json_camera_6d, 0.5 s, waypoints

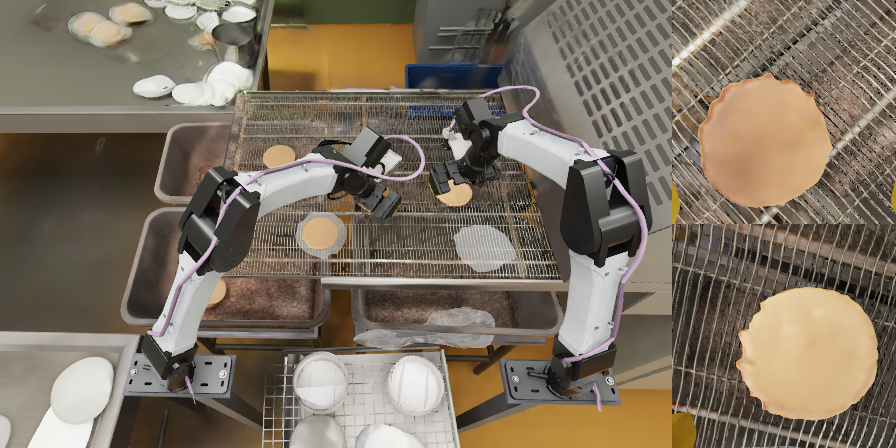R 290 -97 968, -4 29 95, 96 -27 13, 93. L 89 -73 954, 38 11 92, 72 58 -37, 93. Camera 845, -2 -52 -85
{"right": {"position": [0.290, -0.097, 0.968], "rotation": [-0.291, -0.918, 0.270, 0.956, -0.266, 0.126], "gripper": 0.093}, "left": {"position": [0.089, -0.073, 0.954], "rotation": [0.578, -0.804, -0.140, 0.724, 0.585, -0.366], "gripper": 0.093}}

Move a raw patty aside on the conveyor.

{"right": {"position": [0.289, -0.097, 0.973], "rotation": [-0.277, -0.918, 0.284, 0.960, -0.251, 0.125], "gripper": 0.094}, "left": {"position": [0.089, -0.069, 0.960], "rotation": [0.586, -0.800, -0.126, 0.719, 0.586, -0.374], "gripper": 0.093}}
